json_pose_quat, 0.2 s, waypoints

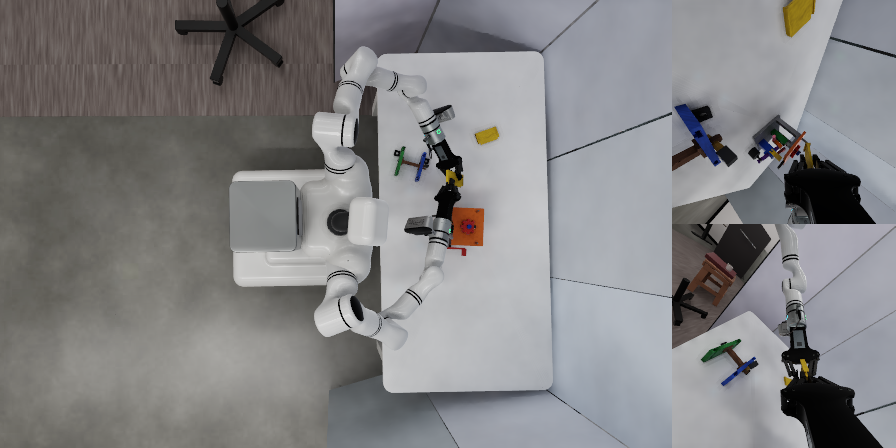R 352 131 182, 27 91 -30, 65 6 76, 4. L 376 149 159, 48 -80 -35, 65 7 76, 12. Camera -17 -50 2007, 0 3 -100, 100 -2 0
{"right": {"position": [0.352, 0.131, 0.182], "rotation": [0.107, -0.363, -0.721, -0.580], "gripper": 0.004}, "left": {"position": [0.376, 0.149, 0.159], "rotation": [0.571, 0.683, 0.455, -0.026], "gripper": 0.012}}

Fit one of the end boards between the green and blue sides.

{"right": {"gripper": 0.000}, "left": {"position": [0.377, 0.149, 0.158], "rotation": [0.570, 0.683, 0.457, -0.025], "gripper": 0.000}}
